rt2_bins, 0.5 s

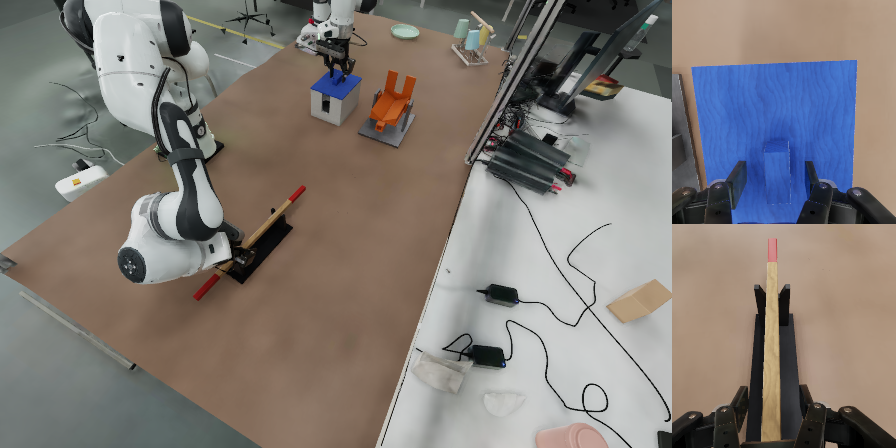R 462 -829 84, 7 68 -73, 99 -10 0, 52. L 335 19 161, -2 1 -100, -100 4 2, 57. Camera 854 -1140 861, -21 54 -82, 89 45 7

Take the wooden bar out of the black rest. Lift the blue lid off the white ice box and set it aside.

0 128 128 128 128 128 128 103 128 128 128 128 128 128 88
